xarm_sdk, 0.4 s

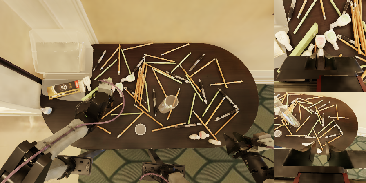R 202 -472 169, 87 24 -44, 27 -96 -1, 37. L 362 75 22, 77 -11 -63, -14 -99 1, 16. Camera 195 -85 822, 24 2 -97, 8 -100 0
right.set_servo_cartesian([201.8, -472.0, 168.9, -178.6, -64.1, 14.2])
right.set_gripper_position(361)
left.set_servo_cartesian([362.2, 75.4, 21.7, 179.4, -51.1, -7.6])
left.set_gripper_position(155)

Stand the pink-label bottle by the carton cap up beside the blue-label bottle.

right.set_servo_cartesian([201.7, -472.0, 168.8, -178.4, -64.1, 14.0])
right.set_gripper_position(363)
left.set_servo_cartesian([349.6, 92.0, 65.7, 187.0, -54.9, -15.1])
left.set_gripper_position(0)
